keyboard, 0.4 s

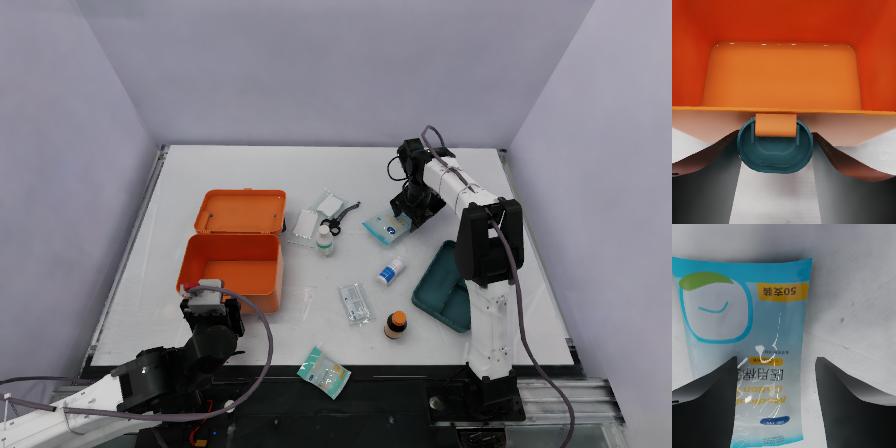R 212 796 547, 16 97 16, 64 2 -77, 52. L -229 732 278, -2 33 94, 100 -1 3, 49. Camera 839, 1 83 56, 100 -2 0

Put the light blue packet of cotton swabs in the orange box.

R> r2 x1 L> d1 x44
